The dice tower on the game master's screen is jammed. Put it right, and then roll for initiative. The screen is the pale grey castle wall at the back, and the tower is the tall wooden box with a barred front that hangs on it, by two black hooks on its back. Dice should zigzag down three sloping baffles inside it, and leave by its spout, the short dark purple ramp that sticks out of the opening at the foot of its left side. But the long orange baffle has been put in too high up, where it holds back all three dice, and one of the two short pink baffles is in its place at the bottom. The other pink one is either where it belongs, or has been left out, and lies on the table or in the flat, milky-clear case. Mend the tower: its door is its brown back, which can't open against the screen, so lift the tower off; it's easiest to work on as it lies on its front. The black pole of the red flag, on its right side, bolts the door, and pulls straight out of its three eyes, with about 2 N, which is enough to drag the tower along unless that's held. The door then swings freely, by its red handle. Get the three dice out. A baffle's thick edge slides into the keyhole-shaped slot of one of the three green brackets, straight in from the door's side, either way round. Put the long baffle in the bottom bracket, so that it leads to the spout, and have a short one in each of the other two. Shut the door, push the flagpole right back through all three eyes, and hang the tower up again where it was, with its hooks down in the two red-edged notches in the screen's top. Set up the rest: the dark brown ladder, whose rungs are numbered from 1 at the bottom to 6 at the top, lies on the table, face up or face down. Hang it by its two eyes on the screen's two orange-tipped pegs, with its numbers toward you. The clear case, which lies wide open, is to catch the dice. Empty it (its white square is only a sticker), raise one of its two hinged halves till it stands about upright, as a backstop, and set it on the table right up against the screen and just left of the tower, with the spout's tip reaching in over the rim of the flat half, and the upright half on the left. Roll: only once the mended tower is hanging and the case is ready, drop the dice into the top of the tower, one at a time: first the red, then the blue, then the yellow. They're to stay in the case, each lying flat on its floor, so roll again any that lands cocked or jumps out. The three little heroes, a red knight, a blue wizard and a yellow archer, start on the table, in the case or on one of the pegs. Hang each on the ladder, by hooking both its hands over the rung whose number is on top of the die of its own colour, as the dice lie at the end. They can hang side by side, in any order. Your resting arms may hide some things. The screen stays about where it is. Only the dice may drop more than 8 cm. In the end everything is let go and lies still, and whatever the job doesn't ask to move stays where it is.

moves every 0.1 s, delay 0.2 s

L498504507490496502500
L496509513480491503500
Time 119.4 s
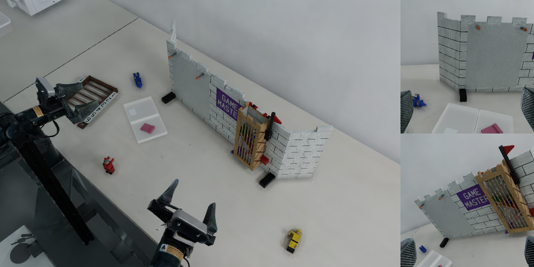C552 R499690349533504594581550469100 L418701440578508561562492422100

L492514521468484504500
L489517526461479504500
L486520528458474503460
L484521528458471501460
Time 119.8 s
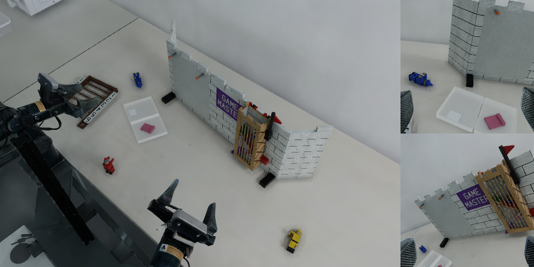C552 R499690349533504594581550469100 L415706446567531567574477437100

L481522527460468500467
L478523527462466501486
L473524527465463502495
L470524526466462503500
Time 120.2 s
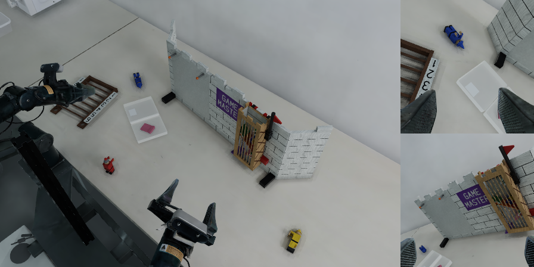C552 R499690349533504594581550469100 L409713455544563564589458481054

L467525524468460503500
L465525522469459504500
L463525519472458504500
L462525516474458505500
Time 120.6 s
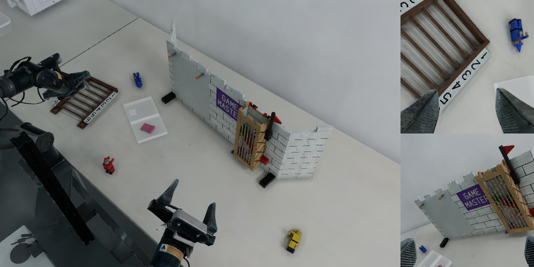C552 R499690349533504594581550469100 L400721463516586549586464535053

L465522512478463506500
L468520509481467506500
L475514505487475505500
L481511503490481504500
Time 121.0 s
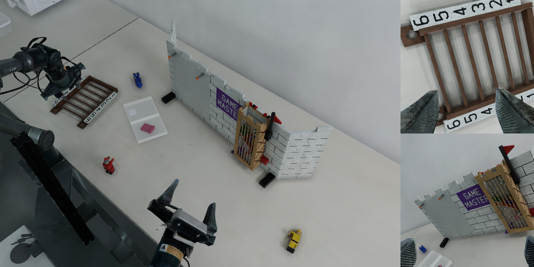C552 R499690349533504594581550469100 L388729468494596526563484576053

L489506501494489503500
L494503500496495502500
L496501499498498501500
L497501499
